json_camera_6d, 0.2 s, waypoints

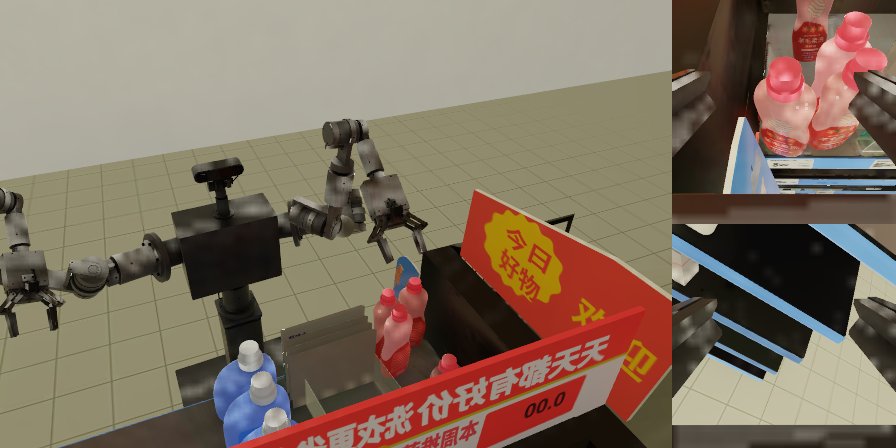R -730 263 1224, 31 92 -24, -67 3 -74, 74. L 167 78 1185, 31 91 -27, -92 22 -31, 74. Base. Camera 973, 0 -83 -56
{"right": {"position": [-0.730, 0.263, 1.224], "rotation": [0.677, -0.394, -0.622, -0.667, 0.031, -0.745], "gripper": 0.074}, "left": {"position": [0.167, 0.078, 1.185], "rotation": [0.225, -0.347, -0.910, -0.924, 0.219, -0.313], "gripper": 0.074}, "base": [0.000, 0.000, 0.000]}

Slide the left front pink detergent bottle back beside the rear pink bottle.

{"right": {"position": [-0.730, 0.263, 1.224], "rotation": [0.676, -0.394, -0.622, -0.667, 0.032, -0.745], "gripper": 0.074}, "left": {"position": [0.169, 0.088, 1.180], "rotation": [0.225, -0.342, -0.912, -0.925, 0.218, -0.310], "gripper": 0.074}, "base": [0.000, 0.000, 0.000]}
